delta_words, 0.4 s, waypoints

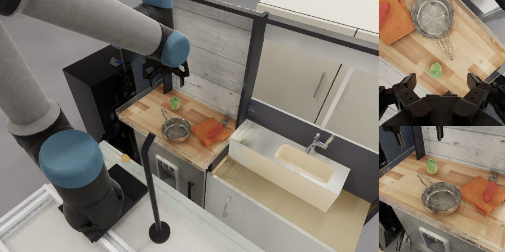R -75 548 734, 3 100 4, -100 3 -4, 85. Camera 672, 0 71 70, 100 0 0

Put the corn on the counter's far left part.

done
